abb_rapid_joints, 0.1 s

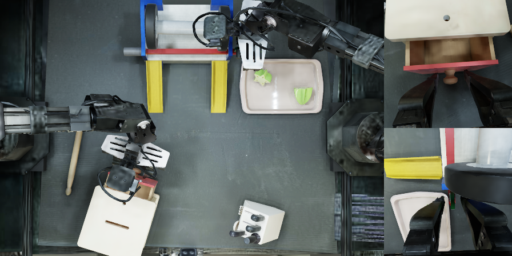R joints -37 10 16 9 56 -40, 219 -128 85, -2 17 -99, 100 -1 -2, 24. L joints 6 17 23 -38 72 130, -91 134 60, -61 18 -77, 28 96 0, 41. Camera -1 1 854, 3 -1 -100, 1 -100 1
T_ROB_R: MoveAbsJ [-37.3,10.4,16.3,9.1,55.5,-40.1], vmax, fine, tool0;
T_ROB_R: g_MoveTo 23.6;
T_ROB_L: MoveAbsJ [5.9,16.6,22.7,-37.7,71.5,129.7], vmax, fine, tool0;
T_ROB_L: g_MoveTo 41.4;

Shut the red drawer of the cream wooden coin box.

T_ROB_R: g_MoveTo 23.8;
T_ROB_L: MoveAbsJ [4.1,15.6,23.9,-39.1,70.5,128.3], vmax, fine, tool0;
T_ROB_L: g_MoveTo 42.3;
